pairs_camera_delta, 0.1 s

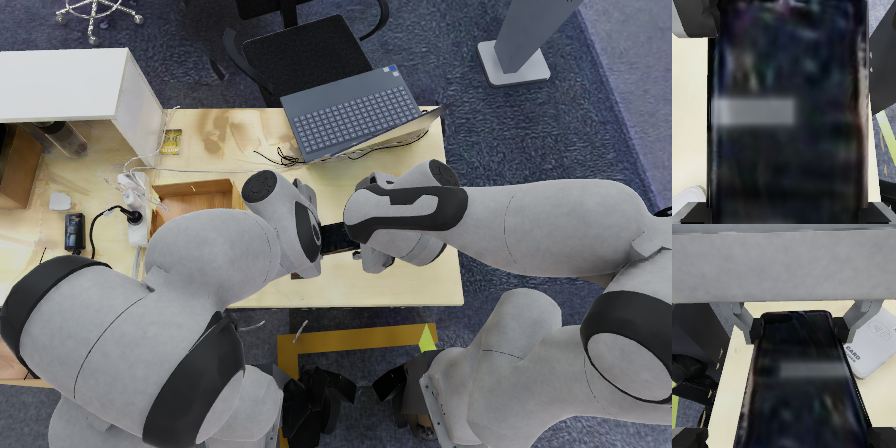R 43 26 950, -50 39 78, -7 -91 41, 77. L -42 36 983, 32 36 88, 7 91 -40, 61. Camera 1057, 0 -40 -92

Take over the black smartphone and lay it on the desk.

R: position x=-8 y=-3 z=+14 rotation rx=+0.4 ry=-0.1 rz=-0.3 grip=+1 | L: position x=+0 y=+0 z=+0 grip=-7
